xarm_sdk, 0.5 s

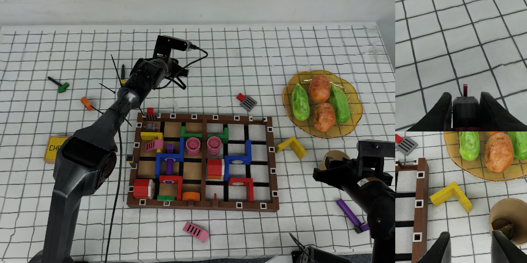R 205 -323 239, 66 -7 -74, -10 -99 0, 28. L 587 46 93, 67 -20 -72, -30 -95 -2, 19. Camera 0 -2 866, 42 -3 -91, -4 -100 2
right.set_servo_cartesian([204.8, -323.1, 239.5, -179.7, -41.8, -6.1])
right.set_gripper_position(230)
left.set_servo_cartesian([587.0, 45.9, 93.1, -178.4, -44.2, -18.5])
left.set_gripper_position(155)

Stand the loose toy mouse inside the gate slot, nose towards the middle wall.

right.set_servo_cartesian([204.9, -323.0, 239.5, -179.8, -41.8, -6.0])
right.set_gripper_position(233)
left.set_servo_cartesian([499.1, -95.5, 99.0, -179.4, -39.7, -52.9])
left.set_gripper_position(0)
